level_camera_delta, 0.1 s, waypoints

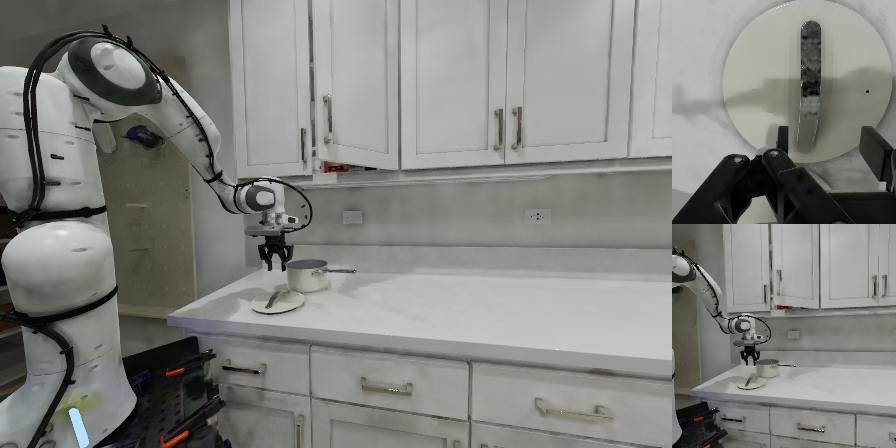R -233 211 807, 1 100 4, -97 0 26, 52. Camera 350, 0 5 100, 100 2 0

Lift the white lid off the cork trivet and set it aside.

R500555500499501501499
